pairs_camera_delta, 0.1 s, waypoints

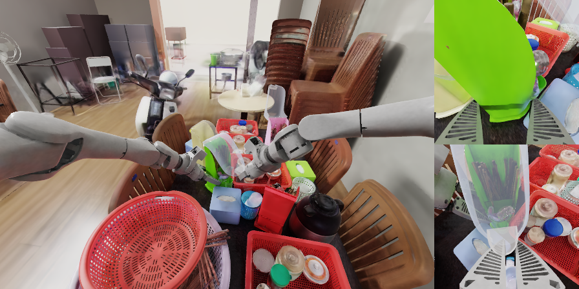R 114 141 764, -28 45 85, 85 -31 43, 18. L -25 158 876, 55 37 75, 58 48 -66, 103. Base. Camera 746, 1 -81 -58

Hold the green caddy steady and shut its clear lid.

R: position x=-2 y=+4 z=+4 rotation rx=-0.3 ry=+0.5 rz=+0.0 grip=+1 | L: position x=+0 y=+0 z=+1 rotation rx=+0.5 ry=-0.4 rz=-0.2 grip=-1 | base forward=+0 left=+0 turn_left=+0.0
